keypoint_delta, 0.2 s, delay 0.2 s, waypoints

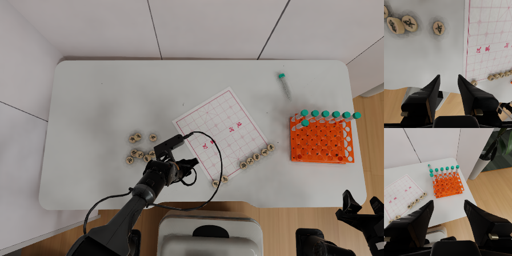R 443 666 -42, 16 67 72, 97 2 -24, 67. L -38 862 37, 21 98 7, 88 -22 43, 38. Camera 938, 0 98 22, 100 0 0

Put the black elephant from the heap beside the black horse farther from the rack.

R501499501493501499502502498 L464499507501492534523500494
